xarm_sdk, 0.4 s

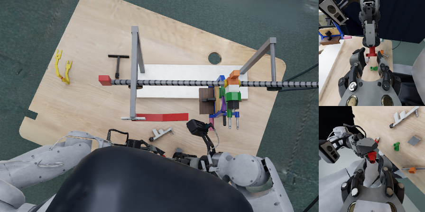R 190 -26 158, -20 77 -60, 17 -58 -80, 34. L 182 1 141, 26 -96 -13, -97 -26 -2, 32. Camera 193 9 1092, 15 6 -99, 37 -93 0
right.set_servo_cartesian([189.7, -25.8, 158.3, -127.2, -0.5, 15.3])
right.set_gripper_position(238)
left.set_servo_cartesian([182.4, 0.8, 140.6, -173.3, -82.4, -81.8])
left.set_gripper_position(223)

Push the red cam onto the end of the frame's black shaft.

right.set_servo_cartesian([187.9, -17.2, 154.0, -127.1, -0.6, 15.3])
right.set_gripper_position(0)
left.set_servo_cartesian([182.3, 1.1, 140.4, -173.5, -82.3, -81.6])
left.set_gripper_position(0)
